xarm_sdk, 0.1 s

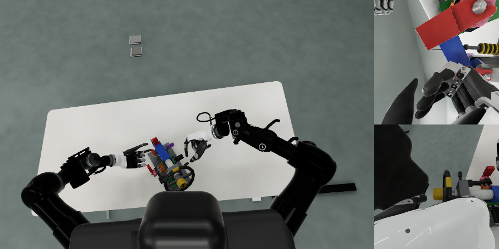R 295 -39 325, -63 59 -50, 77 39 -50, 30, tips -36 121 221, -30 167 204, -40 120 159, -60 125 150, -80 130 142. L 408 133 157, 53 -84 6, 1 -7 -100, 71, tips 35 100 227, 27 186 204, 41 123 159, 61 128 151, 82 135 145. Camera 22 -29 1224, 41 -1 -91, -6 -100 -2
right.set_servo_cartesian([295.0, -39.3, 324.6, -135.1, -44.8, 81.8])
right.set_gripper_position(268)
right.move_thumb(-36.2, 120.5, 221.4)
right.move_index(-30.2, 166.6, 204.4)
right.move_middle(-39.6, 119.9, 158.6)
right.move_ring(-60.0, 125.0, 150.0)
right.move_little(-80.1, 129.9, 142.2)
left.set_servo_cartesian([408.0, 133.3, 156.6, -86.6, -1.7, -147.9])
left.set_gripper_position(646)
left.move_thumb(35.3, 100.0, 226.8)
left.move_index(26.8, 186.1, 204.4)
left.move_middle(41.0, 122.7, 159.2)
left.move_ring(61.3, 127.8, 151.1)
left.move_little(81.7, 134.6, 144.6)

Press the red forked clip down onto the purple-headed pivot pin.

right.set_servo_cartesian([295.0, -39.2, 324.6, -135.1, -44.7, 81.8])
right.set_gripper_position(299)
right.move_thumb(-36.3, 121.3, 221.2)
right.move_index(-30.3, 166.2, 204.4)
right.move_middle(-39.5, 119.9, 158.5)
right.move_little(-80.1, 129.9, 142.0)
left.set_servo_cartesian([408.1, 131.2, 164.9, -87.8, 4.6, -151.5])
left.set_gripper_position(688)
left.move_thumb(35.3, 100.4, 226.8)
left.move_index(27.1, 185.4, 204.7)
